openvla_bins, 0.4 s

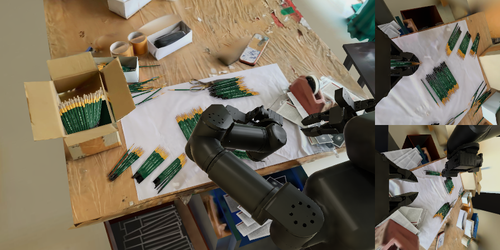R 418 7 1266, -74 21 64, 27 -78 57, 31. L 143 82 1322, -48 44 75, 19 -79 59, 5. Camera 1149, 0 -59 -81

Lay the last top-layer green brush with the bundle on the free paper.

128 128 128 128 128 128 86 129 130 130 129 127 127 2
